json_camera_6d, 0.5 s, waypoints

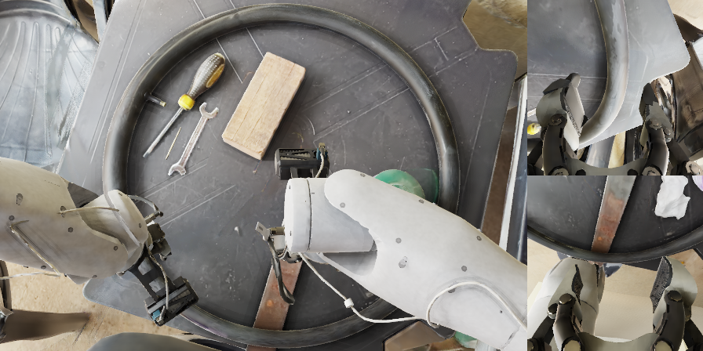R 61 105 901, -6 26 96, 100 -2 6, 80. L -195 122 998, 0 21 98, -82 56 -12, 60. Camera 1073, 0 -21 -98
{"right": {"position": [0.061, 0.105, 0.901], "rotation": [-0.034, -0.966, 0.255, 0.998, -0.018, 0.064], "gripper": 0.080}, "left": {"position": [-0.195, 0.122, 0.998], "rotation": [0.569, 0.803, -0.176, -0.822, 0.557, -0.117], "gripper": 0.060}}

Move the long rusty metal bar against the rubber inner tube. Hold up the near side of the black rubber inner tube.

{"right": {"position": [0.030, 0.156, 1.004], "rotation": [0.291, -0.935, 0.202, 0.957, 0.285, -0.062], "gripper": 0.069}, "left": {"position": [-0.195, 0.128, 1.008], "rotation": [0.568, 0.803, -0.180, -0.823, 0.556, -0.119], "gripper": 0.060}}
